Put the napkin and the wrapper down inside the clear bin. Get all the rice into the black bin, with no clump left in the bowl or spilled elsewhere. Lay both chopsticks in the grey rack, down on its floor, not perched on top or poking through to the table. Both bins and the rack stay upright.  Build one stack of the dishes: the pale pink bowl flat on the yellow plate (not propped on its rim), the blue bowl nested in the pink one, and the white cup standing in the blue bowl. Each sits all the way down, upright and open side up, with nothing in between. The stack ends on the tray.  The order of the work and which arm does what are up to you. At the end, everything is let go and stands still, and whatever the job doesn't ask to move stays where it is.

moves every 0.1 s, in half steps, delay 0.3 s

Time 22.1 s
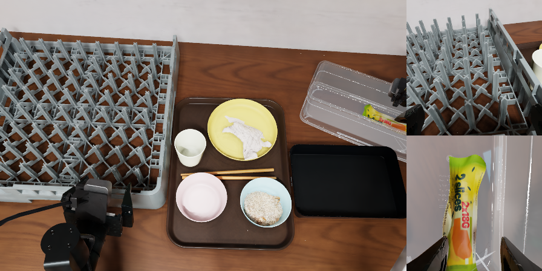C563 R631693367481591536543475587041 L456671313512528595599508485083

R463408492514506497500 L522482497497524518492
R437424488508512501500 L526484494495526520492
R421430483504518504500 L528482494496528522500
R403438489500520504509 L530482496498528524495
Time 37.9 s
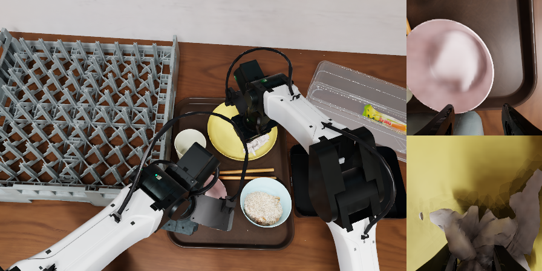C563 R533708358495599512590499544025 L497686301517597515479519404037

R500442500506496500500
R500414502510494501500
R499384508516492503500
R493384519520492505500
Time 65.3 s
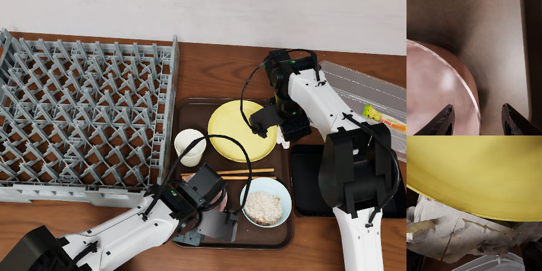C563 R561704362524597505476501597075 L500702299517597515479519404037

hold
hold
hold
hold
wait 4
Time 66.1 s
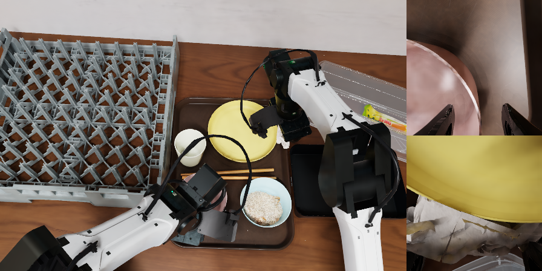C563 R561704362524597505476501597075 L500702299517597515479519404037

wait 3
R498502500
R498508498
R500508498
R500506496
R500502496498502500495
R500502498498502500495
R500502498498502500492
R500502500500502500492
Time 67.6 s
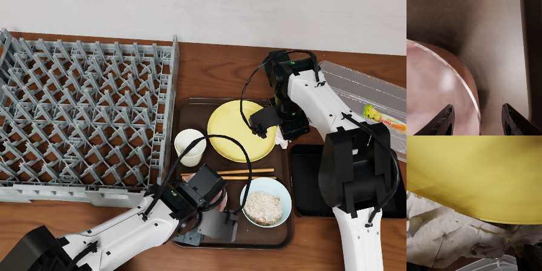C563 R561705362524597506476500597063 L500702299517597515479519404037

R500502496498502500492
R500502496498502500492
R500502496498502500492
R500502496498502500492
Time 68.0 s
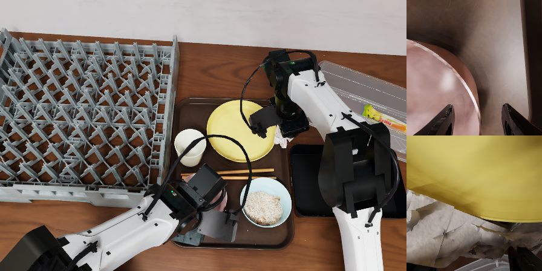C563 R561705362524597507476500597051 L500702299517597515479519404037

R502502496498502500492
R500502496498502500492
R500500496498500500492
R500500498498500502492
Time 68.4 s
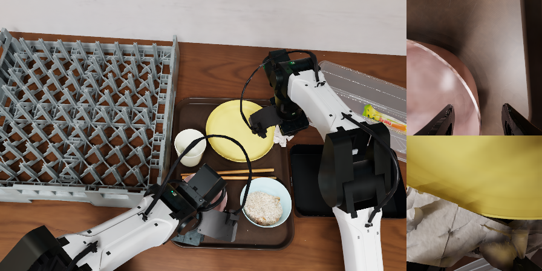C563 R561705362524597506476500597040 L500702299517597515479519404037

R498500498498500502492
R498500498500500502492
R498498500500500502492
R498498498500500500492
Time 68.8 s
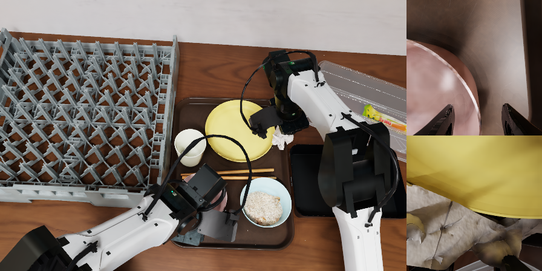C563 R561705362525597506476500597030 L500702299517597515479519404037

R498498498500500500492
R498498500500500502493
R498498500500502502494
R496498500500500502495
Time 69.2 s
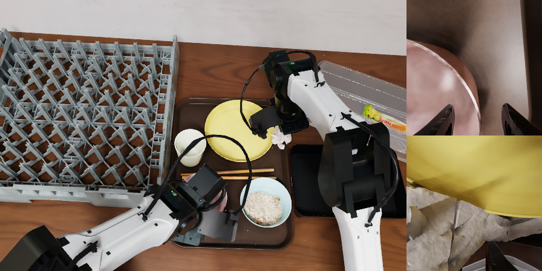C563 R562706362525597506476501597016 L500702299517597515479519404037

R498498500500500502495
hold
R498496500
R496496500
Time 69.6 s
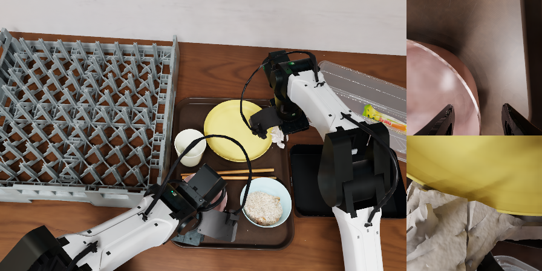C563 R562706362525597505476501597003 L500702299517597515479519404037

R496496500
R498496500
hold
hold
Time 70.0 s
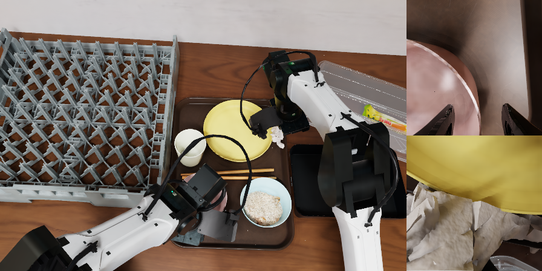C563 R562706362525597505476501597000 L500702299517597515479519404037

hold
R498496500
R498496500
R498496500
R498496500
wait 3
R500480500
R502464500
R500432506504510504509
R497400518513518509509
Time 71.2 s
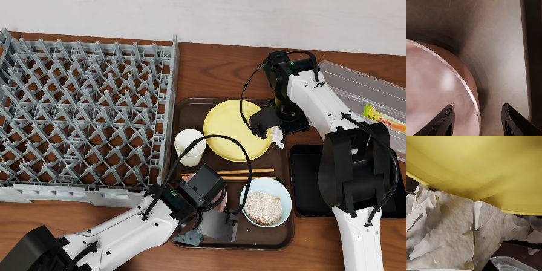C563 R561706361524597505476501597000 L500702299517597515479519404037

R492404527519532517520
R492422523519544521515
R491436519520550523520
R489442519520552525514
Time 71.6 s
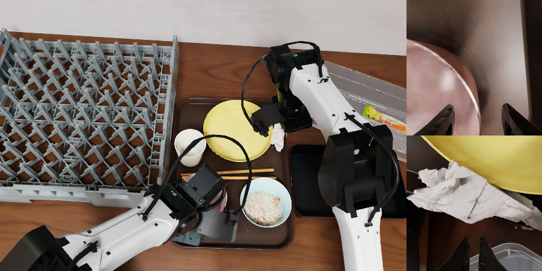C563 R561699359523597500479505598012 L500702299517597515479519404037

R487446515518554523517
R487440515520554523511
R487438517521556521512
R489436515521558521508
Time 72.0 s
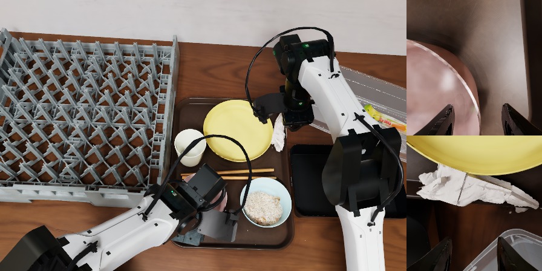C563 R561694360514599498501501600038 L500702299517597515479519404037

R491438513521558519509
R493446509519558517506
R492454505517558515507
R494458502515560513500
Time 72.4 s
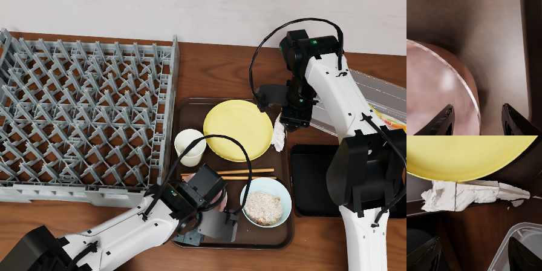C563 R559691360505600500527498596054 L500702299517597515479519404037

R494458502515560513505
R496458504517560513500
R496458504517560513500
R498458504515560511500
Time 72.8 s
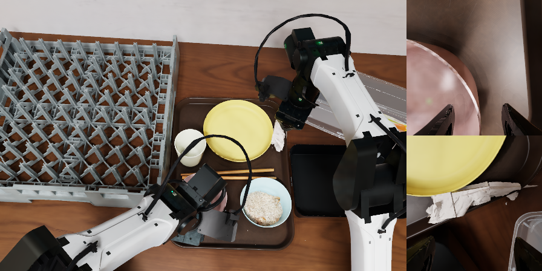C563 R558689360501600504552496585063 L500702299517597515479519404037

R498458504515560511500
R498460506515560511500
R498460504515562509505
R496460504517562509505
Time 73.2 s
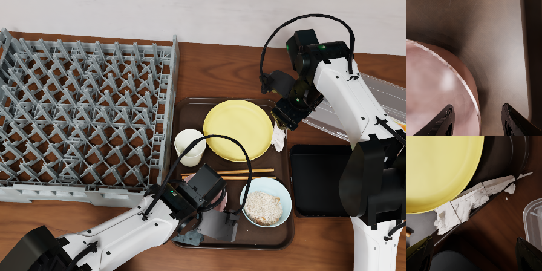C563 R557688360498600509574495567065 L500702299517597515479519404037

R498460504517562509500
R498460504515560509500
R496460504515556507500
R496462506515550507500
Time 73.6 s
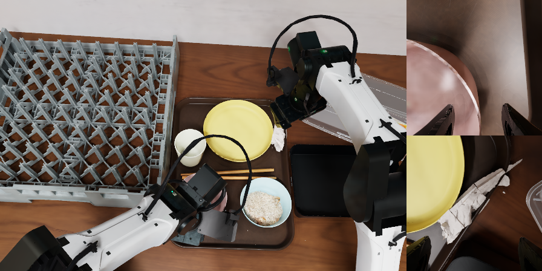C563 R557688360498599512590497543069 L500702299517597515479519404037

R496462506514540503500
R498462506514530501500
R498462506514520499500
R498462506514512499500
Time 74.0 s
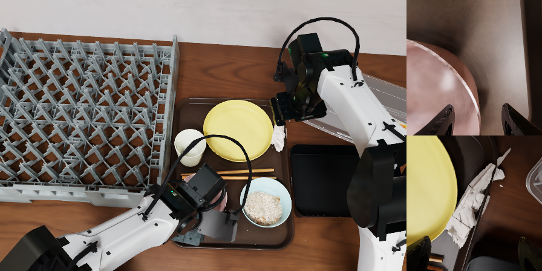C563 R557687359497599515598500519069 L500702299517597515479519404037

R501462508512506497500
R501462508512504497500
R501462508512504497500
R499462508512502497500
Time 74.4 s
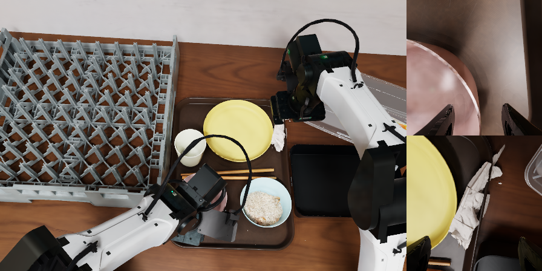C563 R557687359498599516600501509069 L500702299517597515479519404037

R501462508512502497500
R501462508512502497500
R501462508512502497500
R501462508512502497500
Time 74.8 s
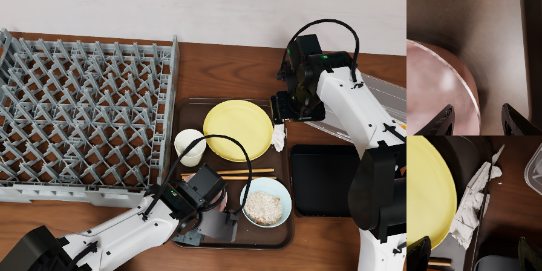C563 R557687359498599516600501509069 L500702299517597515479519404037

R501462508512502497500
R499466508512502497500
R498478506508502497500
R500492504
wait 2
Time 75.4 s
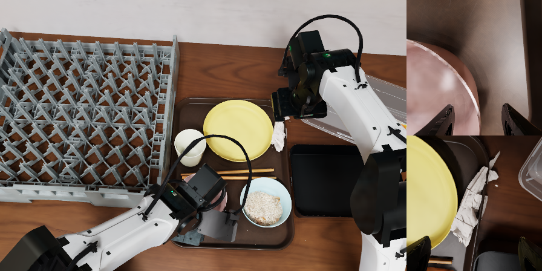C563 R557683360499598520600500508069 L500702299517597515479519404037

hold
hold
hold
hold
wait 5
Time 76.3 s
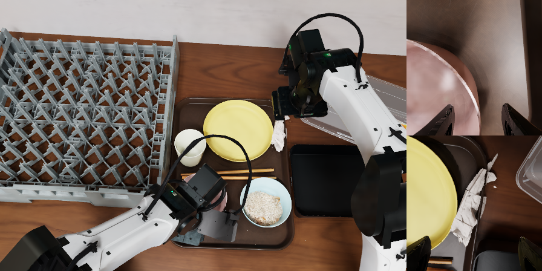C563 R557682360500598521600499507069 L500702299517597515479519404037

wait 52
R498504502500504500500
R498508504498510498500
R497520512494522494495
R499530516491534493495
R501538516487544489492
R503540516487550489492
R503540522491552487492
R505540522491552487492
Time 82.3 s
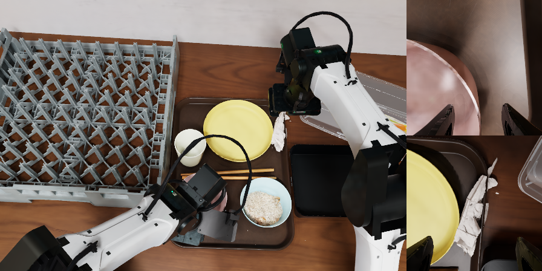C563 R555686363504598518600497498064 L500702299517597515479519404037

R507526514495538490492
R509526507499528492492
R508520501500518494492
R508520499500514494492
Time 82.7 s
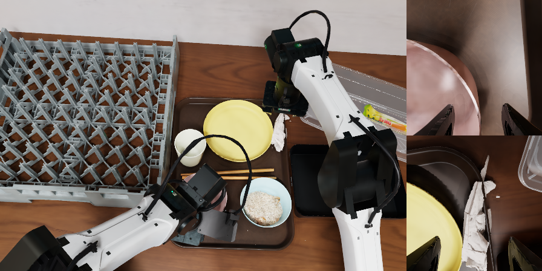C563 R554693366513599509596490476052 L500702299517597515479519404037

R506524498498510496492
R506524498496508496492
R506524496496506496492
R506526496496504496492
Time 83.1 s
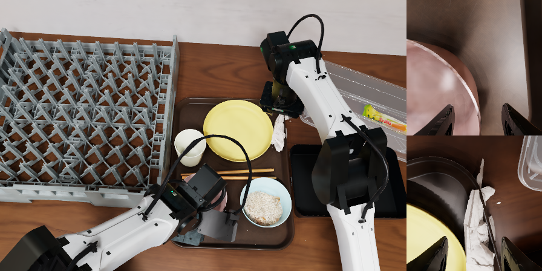C563 R555696367515599507594488467040 L500702299517597515479519404037

R508522493498502496495
R508522493
R509522485494502494500
R509514483494502494500
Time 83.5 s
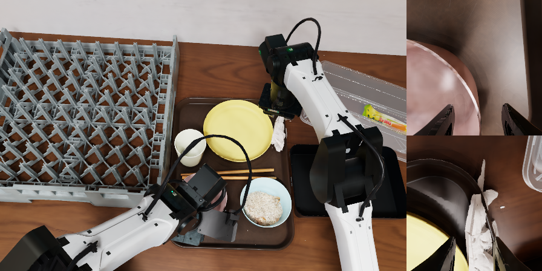C563 R554699368516599507593488465029 L500702299517597515479519404037

R509514483494502496500
R509514483494502496500
R507512483494502496500
R507510483494500496500
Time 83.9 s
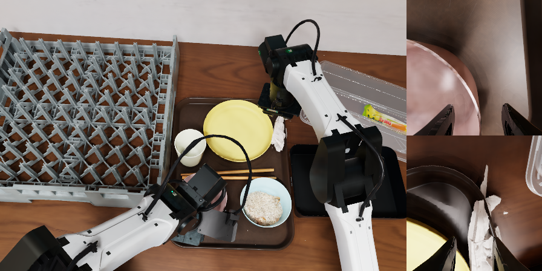C563 R554700369516598508593488464028 L500702299517597515479519404037

R507510485494500496500
R507510485494500496500
R507510485494500496500
R507510485494500496500
R507510485494500496500
R507510485494500496500
R507508487
R503504492
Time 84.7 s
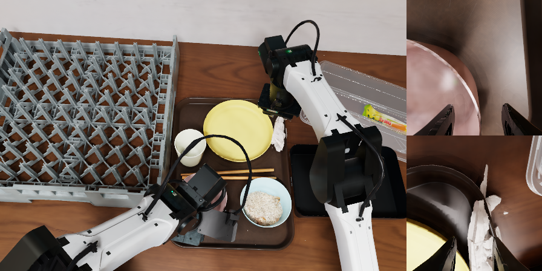C563 R555701369516598508592488464028 L500702299517597515479519404037

R502500496
hold
hold
hold
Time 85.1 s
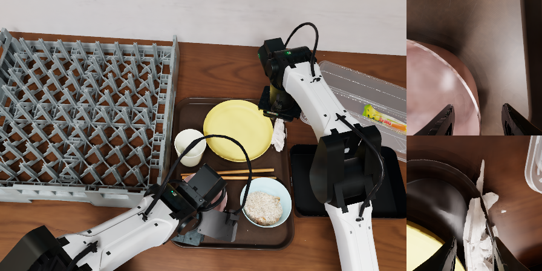C563 R555702367517598506592486464028 L500702299517597515479519404037

R502502498500498494500
R502502500501498490500
R502506504503494482500
R502510504504492476500
R504518506503494480500
R508524503501496484500
R510528505501498490500
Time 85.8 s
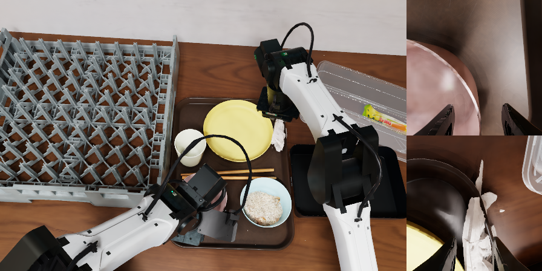C563 R555702367522597507592481466028 L500702299517597515479519404037

R508528505
R506524502
R502524502
R500526500
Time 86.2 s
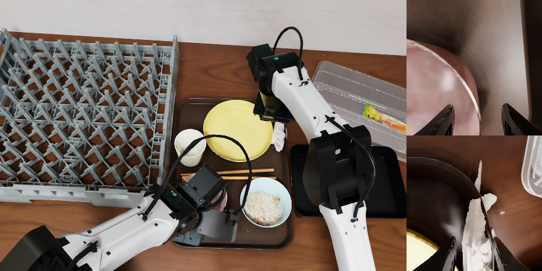C563 R555704367530595509591475467028 L500702299517597515479519404037

R498522502
R498518500
R498514500
R498514500
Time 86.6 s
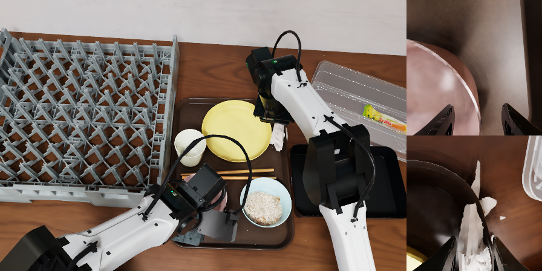C563 R556706368531595510591473467028 L500702299517597515479519404037

R498514500
R498514500
R498514500
R498514500
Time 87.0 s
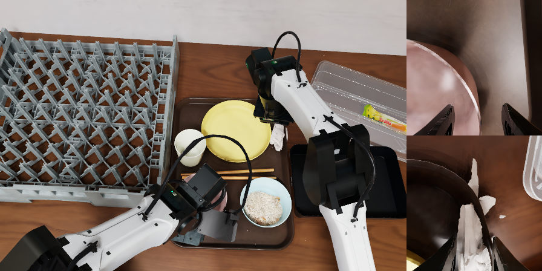C563 R556706368531594510591473467028 L500702299517597515479519404037

R498514500
R498514500
R500500500500500500500
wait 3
R498500500500500500495
R496500502500500500495
R496500502500500500494
R496500502500500500494
R496500502500500502494
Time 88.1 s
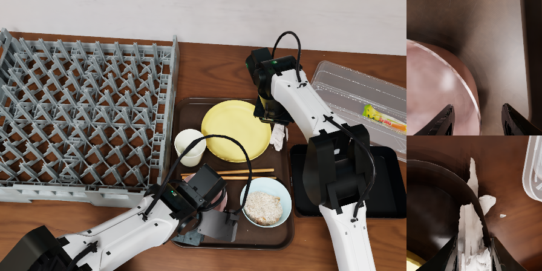C563 R556706368532594510591473467025 L500702299517597515479519404037

R494500502500500502494
R496500502500500502494
R496500502500500502495
R498500502500500502495
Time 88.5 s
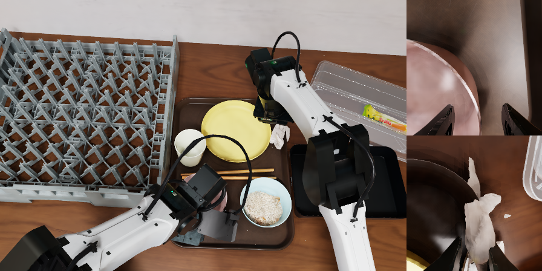C563 R556706367532594510591473468019 L500702299517597515479519404037

R496498502500500502507
R496498502
R498498502
R498498502
R498498502
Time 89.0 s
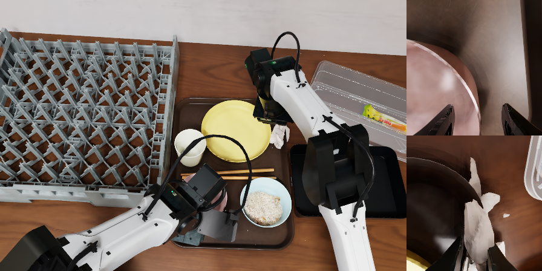C563 R556706367532594510591473468018 L500702299517597515479519404037

R498498502
R498498502
R498498504
R498498504
R498498504
R498498504
R498498504
R498498504
R498498504
R498498504
R498498504
R498498504
R498498504
R498496504
R498496504
R500496504
R500496504
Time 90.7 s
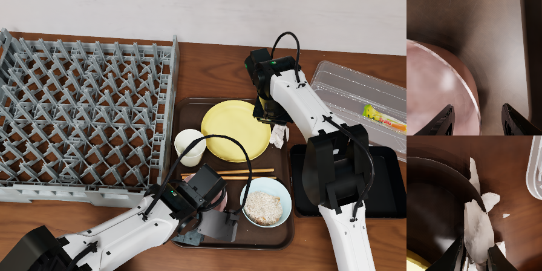C563 R555706367531595509591473468018 L500702299517597515479519404037

R500486502
R498474502
R498462504
R497450510
R497446512508500501500
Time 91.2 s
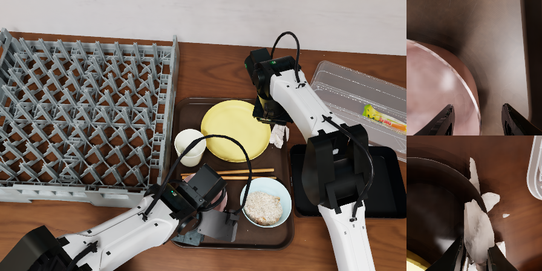C563 R555706367531595509591473468018 L500702299517597515479519404037

R497450512508500501500
R499462508506500500500
R497468512508500499500
R499476510506500500500
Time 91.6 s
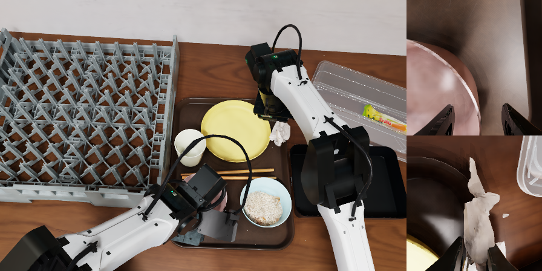C563 R555702367531595507591473468018 L500702299517597515479519404037

R498482506
R498484506
R499482508
R499482508506502500500
